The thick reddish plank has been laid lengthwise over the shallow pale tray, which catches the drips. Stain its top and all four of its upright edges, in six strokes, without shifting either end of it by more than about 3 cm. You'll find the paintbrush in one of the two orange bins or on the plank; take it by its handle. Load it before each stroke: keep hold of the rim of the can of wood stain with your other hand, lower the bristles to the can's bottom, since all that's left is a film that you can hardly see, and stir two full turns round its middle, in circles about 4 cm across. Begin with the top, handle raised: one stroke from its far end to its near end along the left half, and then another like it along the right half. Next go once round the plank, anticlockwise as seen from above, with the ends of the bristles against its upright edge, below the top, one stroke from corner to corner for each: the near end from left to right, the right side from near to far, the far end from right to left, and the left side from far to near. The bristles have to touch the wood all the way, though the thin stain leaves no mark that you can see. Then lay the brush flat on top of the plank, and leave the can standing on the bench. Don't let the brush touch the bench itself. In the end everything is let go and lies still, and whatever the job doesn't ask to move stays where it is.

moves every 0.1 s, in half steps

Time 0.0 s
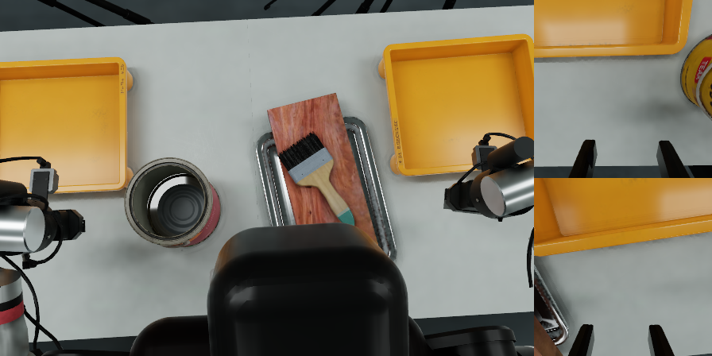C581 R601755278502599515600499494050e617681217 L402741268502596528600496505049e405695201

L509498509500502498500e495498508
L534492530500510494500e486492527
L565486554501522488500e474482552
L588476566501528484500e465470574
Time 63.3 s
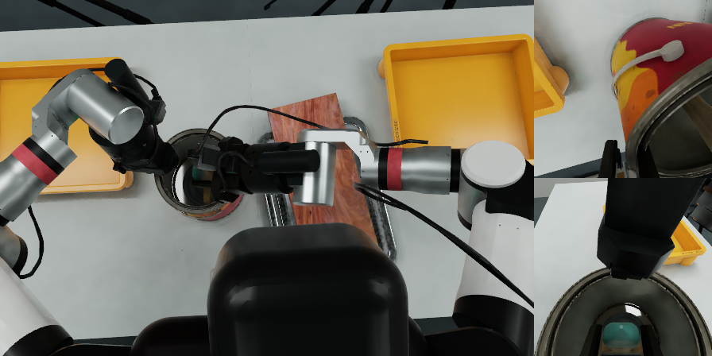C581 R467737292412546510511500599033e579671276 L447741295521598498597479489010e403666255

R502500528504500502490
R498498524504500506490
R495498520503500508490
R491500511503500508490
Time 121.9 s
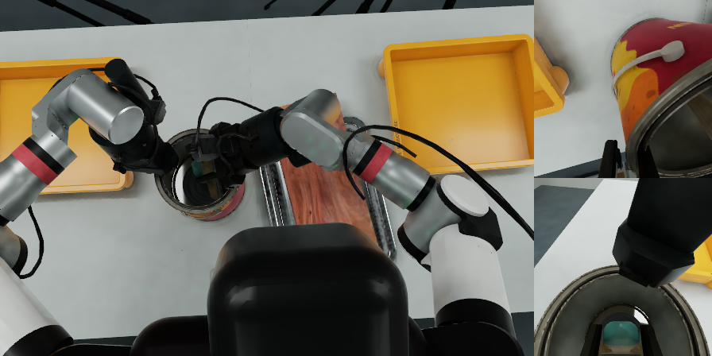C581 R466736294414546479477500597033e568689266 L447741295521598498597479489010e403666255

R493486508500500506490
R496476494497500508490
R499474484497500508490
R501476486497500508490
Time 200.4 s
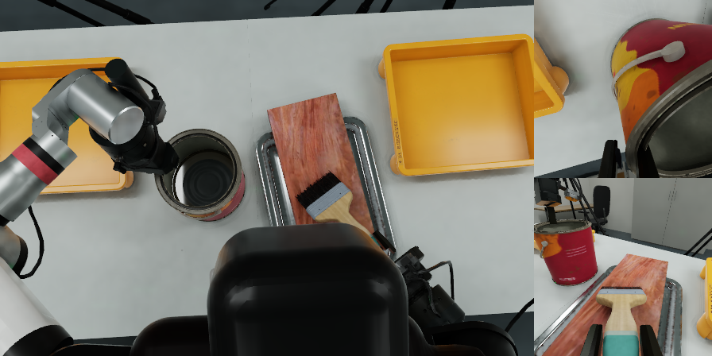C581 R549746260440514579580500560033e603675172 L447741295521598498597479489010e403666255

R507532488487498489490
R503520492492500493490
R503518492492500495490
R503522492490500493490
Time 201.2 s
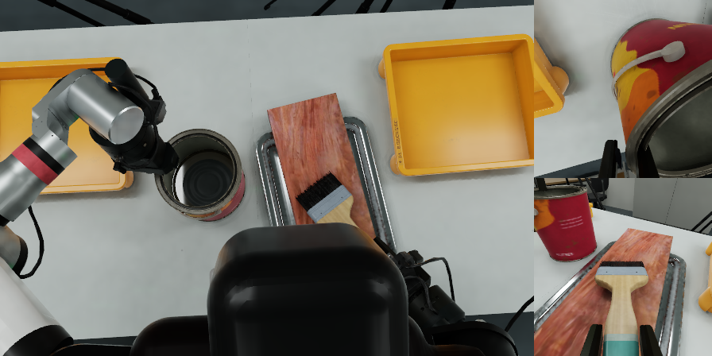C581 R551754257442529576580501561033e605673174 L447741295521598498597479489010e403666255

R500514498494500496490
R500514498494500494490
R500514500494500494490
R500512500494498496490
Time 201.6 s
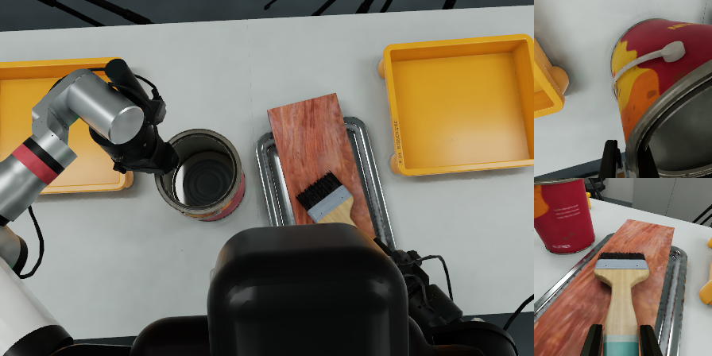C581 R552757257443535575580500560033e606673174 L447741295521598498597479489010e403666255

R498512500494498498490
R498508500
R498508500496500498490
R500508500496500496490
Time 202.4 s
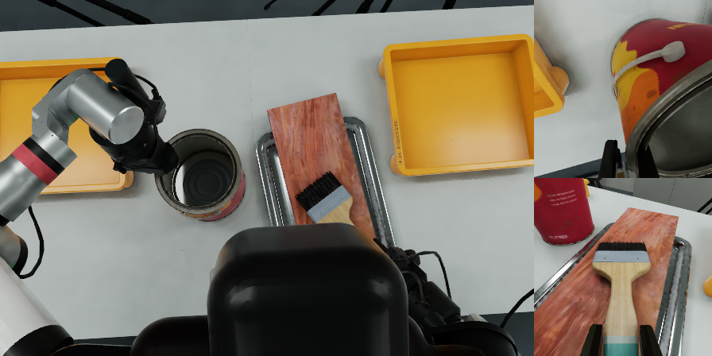C581 R552760256445540573580501560033e607674176 L447741295521598498597479489010e403666255

R500506500498498498490
R500506500498500498490
R500508498496500498490
R500506498
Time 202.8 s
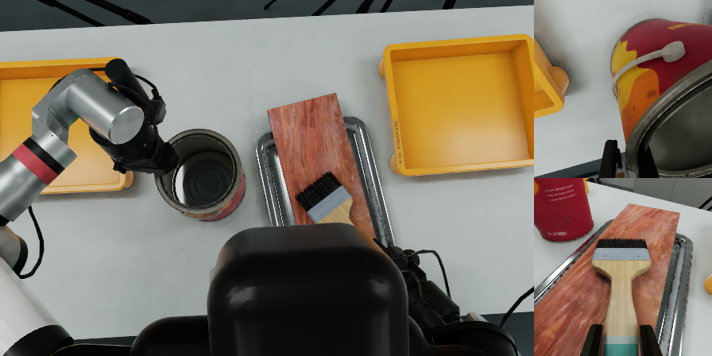C581 R552761256445542572580501560033e608674177 L447741295521598498597479489010e403666255

R500506500498500498490
R500506500496500498490
R500506500
R498506500498498498490
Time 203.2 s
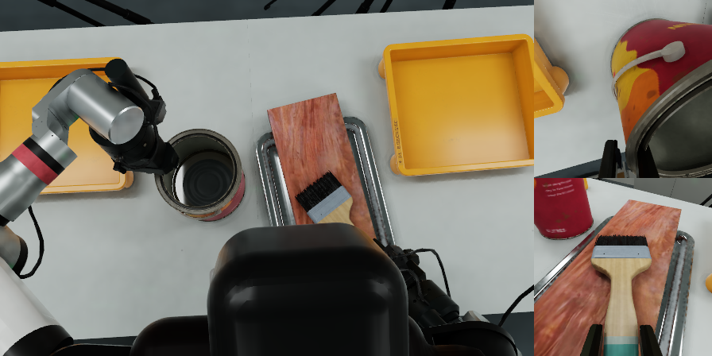C581 R552762256445544571580501561033e608674177 L447741295521598498597479489010e403666255

R498506500
R500504500498500498490
hold
hold
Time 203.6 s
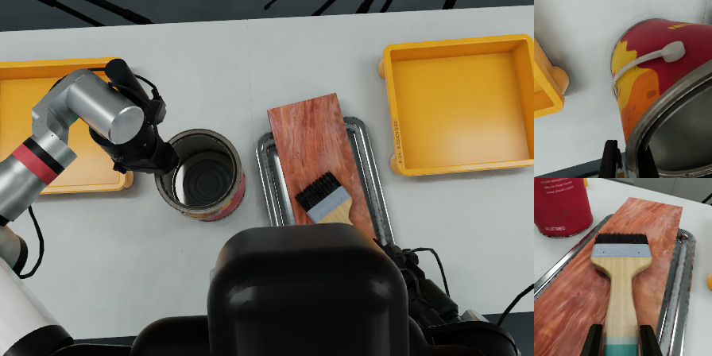C581 R552763256446545571580500561033e608674178 L447741295521598498597479489010e403666255

hold
hold
R500502500498500500517 L500500500500500500523
R500502500500500500517 L500500500500500500523
R500500500500500500515 L498500500500500500518
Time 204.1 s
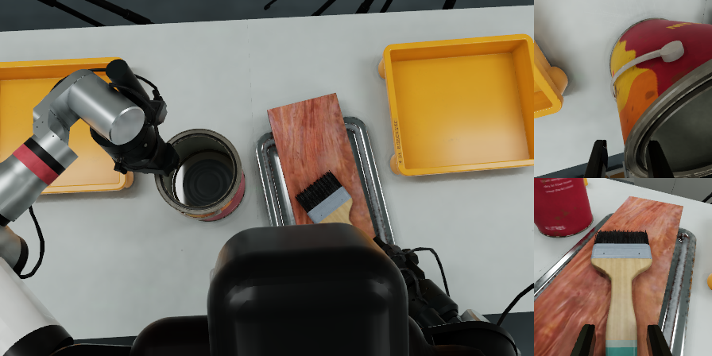C581 R552763256446545571580501561048e608674178 L447742294521598498597479489030e403666255

hold
hold
hold
hold
R500488500 L498486502
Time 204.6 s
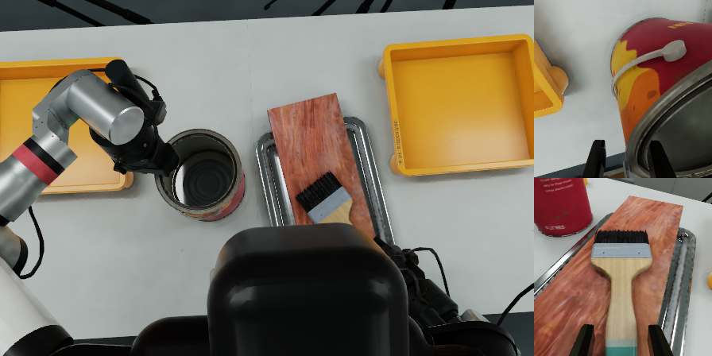C581 R552763256446545571580501561049e609674178 L447741294521598497597479489032e403666255

R500476500 L496476502
R502470500 L496470504
R502470498 L496472504
R502472498 L496470504
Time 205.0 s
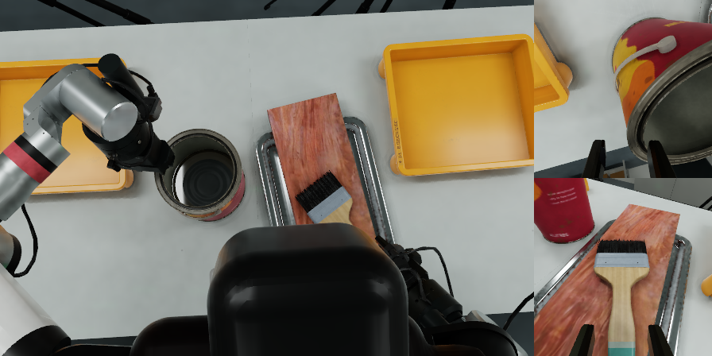C581 R552757256446545571579501561049e610670177 L446736295521598497597479489032e401663255

R502472498 L494470502
R502476500 L496474504
R504476502 L496474504
R506476502 L496470504
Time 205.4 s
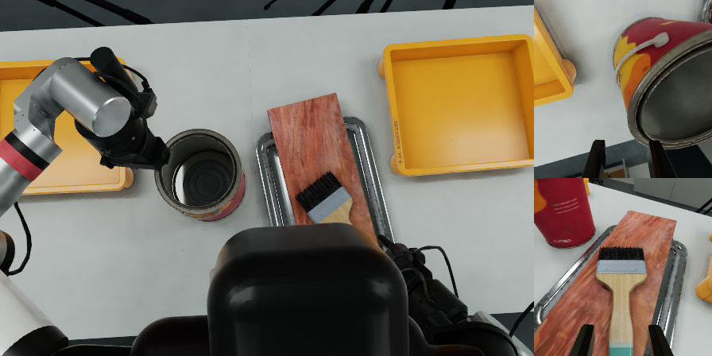C581 R552751257446545571580501561049e612666176 L445731295521598497597479489032e400661255

R508474503 L496468504
R508474503 L496470504
R508474505 L496470504e492470501
R508474505 L494468504e492468503
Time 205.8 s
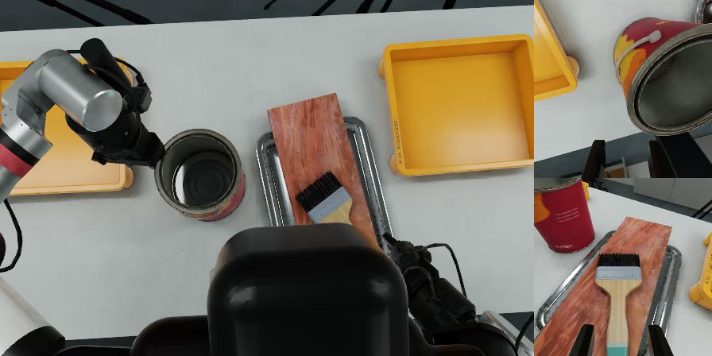C581 R553746257446545571580501561049e614662177 L444725296521598497597479489032e399657255

R506482502 L494478502
R502492500 L498490500
hold
hold
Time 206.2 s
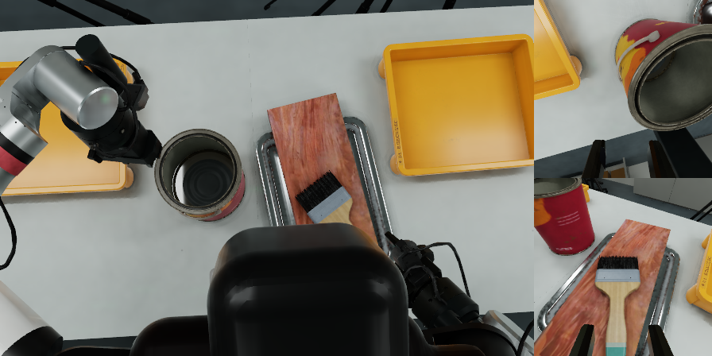C581 R554744258446545571579501561049e615660177 L443723296521598498597479489032e399655255

hold
hold
hold
hold
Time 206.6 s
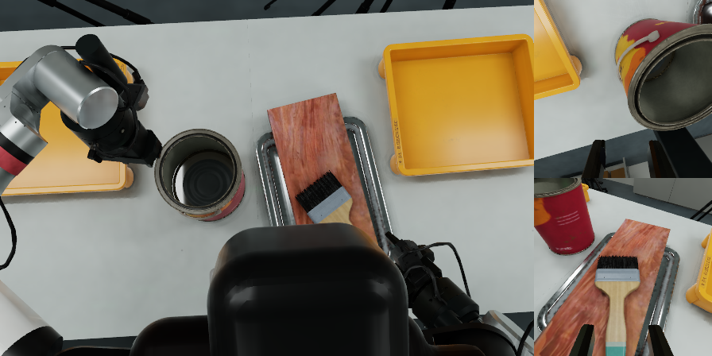C581 R554744258446545571580501561049e615660177 L443723296521598498597479489032e399655255

hold
hold
hold
hold
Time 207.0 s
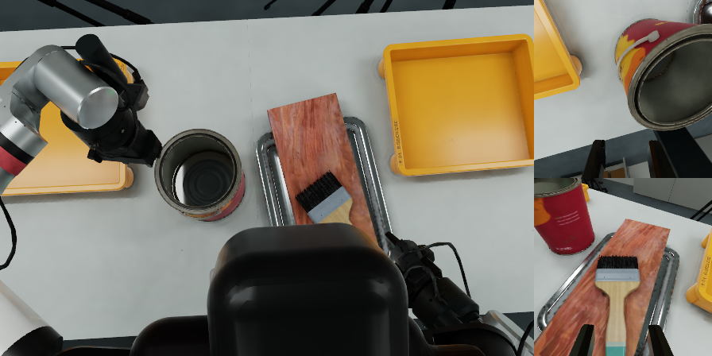C581 R554744258446545571580501561049e615660177 L443723296521598498597479489032e399655255

hold
hold
hold
hold
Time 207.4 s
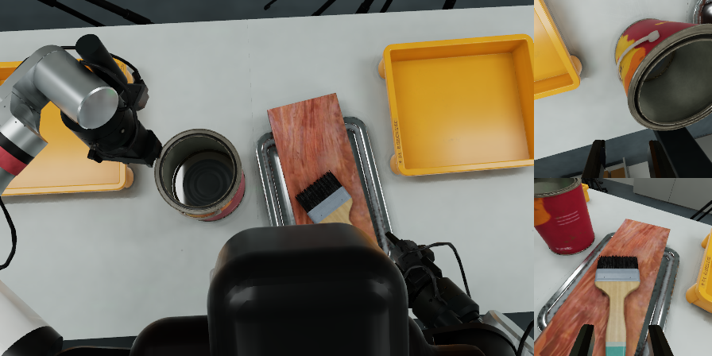C581 R554744258446545571580501561049e615660177 L443723296521598498597479489032e399655255

done
